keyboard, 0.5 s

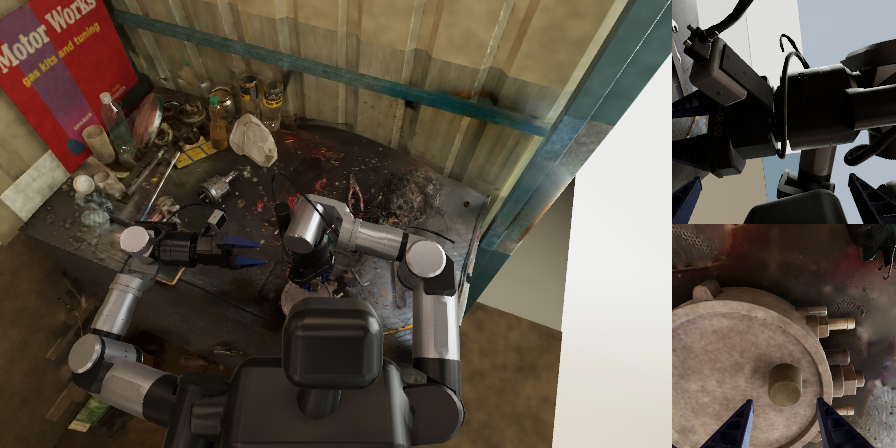R -35 1028 483, 0 100 -1, 82 0 58, 42. L -167 878 495, 100 0 1, 0 -99 -11, 97. Camera 1097, 2 83 55, 100 -2 0

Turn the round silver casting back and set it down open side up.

R> d1 r13 w2 L> x1
